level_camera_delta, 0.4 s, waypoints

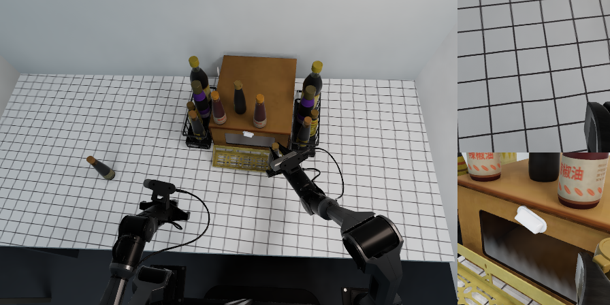R 72 881 434, -44 17 88, 90 1 44, 23. L -246 850 248, 13 85 51, 97 0 -25, 0. Camera 1029, -9 90 43, 100 10 0

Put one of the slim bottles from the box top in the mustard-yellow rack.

R501512499498500499477 L500500500
